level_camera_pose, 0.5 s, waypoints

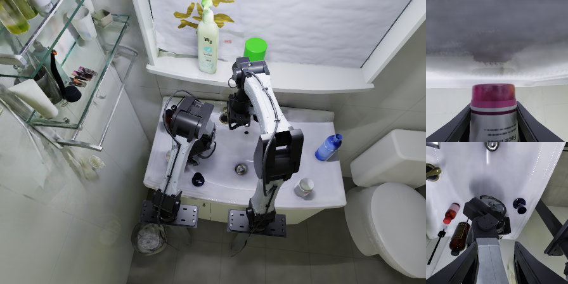R 80 717 470, -20 98 -3, 3 -2 -100, 39. L -167 988 450, -80 59 -10, 12 -1 -99, 41. Camera 1031, 1 88 48, 100 -2 0
R520679368480598497503498400039 L458747363420559490512499401041

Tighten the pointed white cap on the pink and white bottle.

R535673374489599511559516420039 L459750363420559491511500401018
